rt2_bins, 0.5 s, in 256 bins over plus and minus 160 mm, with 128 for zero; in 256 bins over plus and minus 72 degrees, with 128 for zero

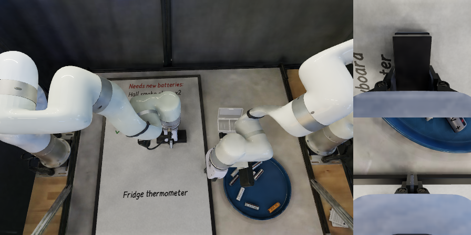R -105 -68 26, 0 15 -99, -100 1 0, 0. L 41 72 32, 0 0 -100, -100 0 0, 44. Camera -329 55 979, 43 -1 -90, -4 -100 -1

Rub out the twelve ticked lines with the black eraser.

0 128 128 128 128 128 128 255 162 132 129 128 128 128 139
